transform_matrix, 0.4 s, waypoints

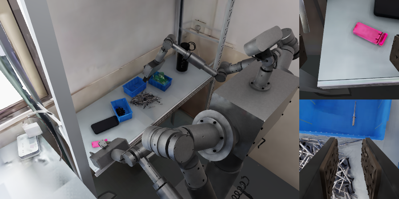R 624 -73 108, 37 21 -91, 22 -97 -14, 21. L 367 449 120, 78 1 -62, 2 -100 0, 78. Camera -216 677 977, 54 -50 -68, -68 -73 0
right matrix: 0.904 0.215 0.368 0.624 0.144 -0.967 0.211 -0.073 0.402 -0.138 -0.905 0.108; gripper: 0.021
left matrix: 0.622 0.017 0.783 0.367 0.010 -1.000 0.014 0.449 0.783 -0.001 -0.622 0.120; gripper: 0.078

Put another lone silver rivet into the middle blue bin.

right matrix: 0.854 0.519 0.039 0.476 0.518 -0.855 0.025 -0.065 0.046 -0.001 -0.999 0.043; gripper: 0.019
left matrix: 0.623 0.018 0.782 0.367 0.011 -1.000 0.015 0.449 0.782 -0.001 -0.623 0.120
